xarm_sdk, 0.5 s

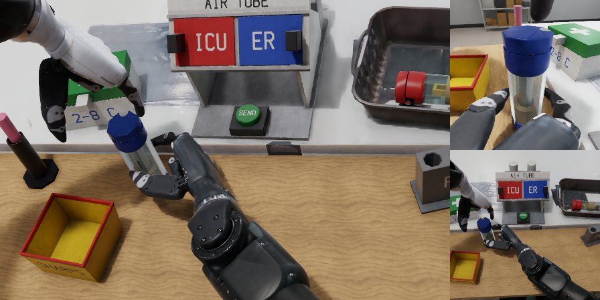R 491 170 36, 12 96 -25, 99 -13 0, 41, tips 8 88 167, 8 148 177, -5 102 119, -25 104 120, -43 106 119. L 455 176 154, -29 26 -92, 68 -61 -39, 89, tips -18 70 167, -19 172 172, -2 100 118, 18 103 120, 36 106 119. Camera 18 -210 693, 58 31 -76, 22 -95 -22
right.set_servo_cartesian([491.2, 170.0, 36.4, -179.9, -75.7, 82.6])
right.set_gripper_position(374)
right.move_thumb(8.2, 88.4, 166.8)
right.move_index(7.5, 147.9, 176.9)
right.move_middle(-5.5, 101.7, 118.8)
right.move_ring(-24.8, 104.4, 120.2)
right.move_little(-43.5, 106.4, 119.0)
left.set_servo_cartesian([455.4, 176.3, 153.8, -156.9, 0.3, 48.2])
left.set_gripper_position(794)
left.move_thumb(-17.9, 70.3, 166.9)
left.move_index(-19.3, 172.1, 171.8)
left.move_middle(-1.6, 99.7, 118.0)
left.move_ring(17.5, 103.3, 120.2)
left.move_little(36.1, 105.9, 119.4)

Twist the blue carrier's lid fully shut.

right.set_servo_cartesian([486.3, 169.6, 54.3, -183.5, -76.1, 87.0])
right.set_gripper_position(0)
right.move_thumb(8.2, 88.3, 166.8)
right.move_index(7.5, 147.7, 176.9)
left.set_servo_cartesian([455.6, 175.8, 154.9, -157.0, 0.3, 48.2])
left.set_gripper_position(830)
left.move_thumb(-17.9, 70.7, 166.9)
